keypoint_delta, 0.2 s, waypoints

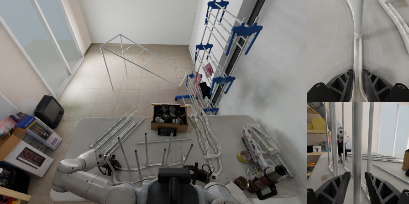R 212 1056 334, -95 0 32, 32 0 95, 27. L -254 1183 382, 53 85 -3, -6 0 -100, 14. Camera 1196, 1 74 68, 100 -1 0

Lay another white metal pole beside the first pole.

R497499502501500504499500496 L500500500501500514499500485
